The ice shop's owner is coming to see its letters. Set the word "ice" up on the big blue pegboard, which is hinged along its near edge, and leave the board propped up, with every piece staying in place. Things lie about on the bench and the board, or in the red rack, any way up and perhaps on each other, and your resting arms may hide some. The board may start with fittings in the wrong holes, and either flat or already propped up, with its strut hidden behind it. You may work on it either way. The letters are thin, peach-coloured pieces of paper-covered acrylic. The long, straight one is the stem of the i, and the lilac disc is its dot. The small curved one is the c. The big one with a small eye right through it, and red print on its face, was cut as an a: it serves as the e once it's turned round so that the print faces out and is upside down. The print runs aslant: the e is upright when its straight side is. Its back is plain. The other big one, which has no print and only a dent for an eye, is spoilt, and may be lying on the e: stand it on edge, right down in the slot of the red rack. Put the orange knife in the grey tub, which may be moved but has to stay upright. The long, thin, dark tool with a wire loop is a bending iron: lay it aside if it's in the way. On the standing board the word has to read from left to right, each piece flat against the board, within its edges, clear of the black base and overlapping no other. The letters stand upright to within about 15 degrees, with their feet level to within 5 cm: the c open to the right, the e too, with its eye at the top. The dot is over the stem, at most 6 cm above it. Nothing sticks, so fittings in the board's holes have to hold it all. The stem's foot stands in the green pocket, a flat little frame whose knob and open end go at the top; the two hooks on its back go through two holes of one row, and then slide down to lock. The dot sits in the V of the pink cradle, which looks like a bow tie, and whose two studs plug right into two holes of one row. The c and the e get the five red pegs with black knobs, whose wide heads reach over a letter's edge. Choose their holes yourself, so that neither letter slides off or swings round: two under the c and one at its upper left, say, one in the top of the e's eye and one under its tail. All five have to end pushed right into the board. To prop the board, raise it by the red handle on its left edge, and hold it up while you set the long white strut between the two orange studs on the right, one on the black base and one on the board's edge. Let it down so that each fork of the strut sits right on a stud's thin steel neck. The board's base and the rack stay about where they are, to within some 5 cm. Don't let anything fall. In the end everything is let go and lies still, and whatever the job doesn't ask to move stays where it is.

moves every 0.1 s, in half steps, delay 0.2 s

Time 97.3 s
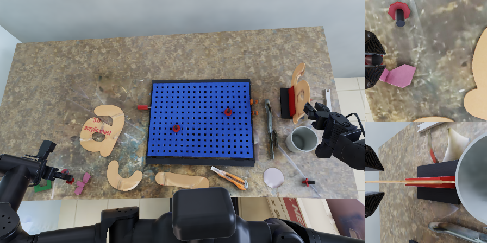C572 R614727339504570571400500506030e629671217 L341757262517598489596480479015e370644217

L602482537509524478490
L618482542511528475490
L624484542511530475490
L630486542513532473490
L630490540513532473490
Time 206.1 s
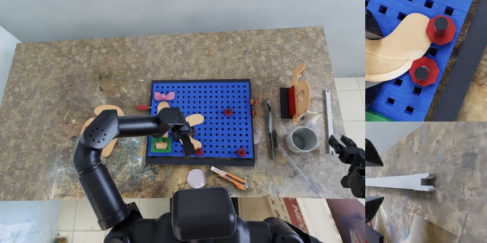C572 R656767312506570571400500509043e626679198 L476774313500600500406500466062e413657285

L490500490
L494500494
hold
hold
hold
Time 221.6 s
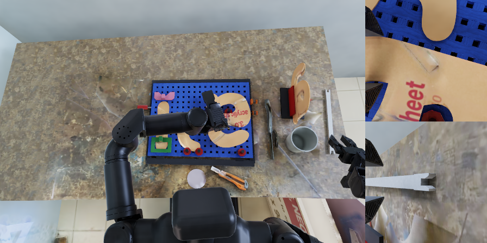C572 R656767312506570571400500509043e626679198 L512764321500600502596500527066e433680291

L502534492
L502512496
hold
hold
hold
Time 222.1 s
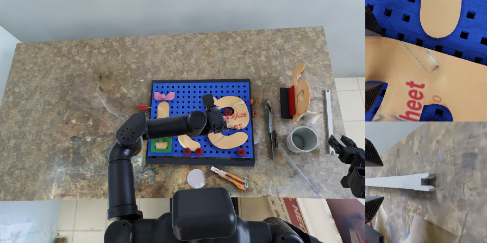C572 R656767312506570571400500509043e626679198 L513771319500600500596500527066e434687290

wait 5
L502502500
L502504500
L500504500
L498506500e498520496
L498506498e498524494
L500508494
L498508498
L498506500
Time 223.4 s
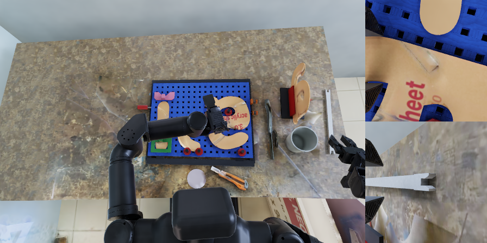C572 R656767312506570571400500509043e626679198 L513773319501600500596499527066e434690290

hold
L500504498
L500504500
L498506500
L498506500
L498506498
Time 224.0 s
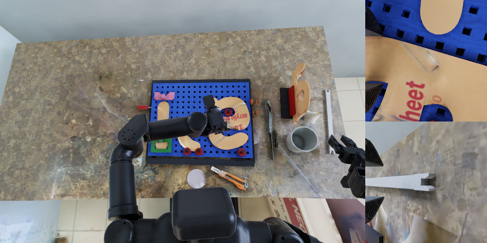C572 R656767312506570571400500509043e626679198 L513773319501600500596499527066e434691289

L498506498
L498508498
L498508500
L498508498
L500500500
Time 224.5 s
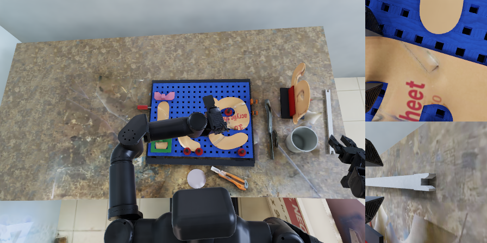C572 R656767312506570571400500509043e626679198 L513774319501600500596499527066e434691289

hold
L498500498
L498500498
hold
L496500492
L493500486
L493500484
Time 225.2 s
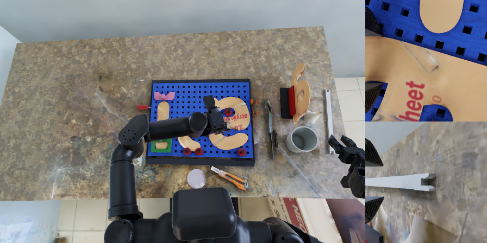C572 R656767312506570571400500509043e626679198 L513774319501600500596499527066e434691289

L491502484
L493504480
L495504478
L495506478
L495508480
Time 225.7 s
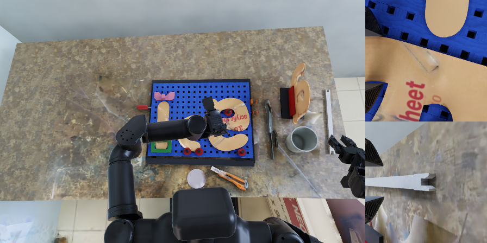C572 R656767312506570571400500509043e626679198 L513773317502600502596498528066e432691289

L495508480
L495508480
L495508480
L495508480
L495508480
L495508480
L495508488
L496506496
L498506504
L500502510
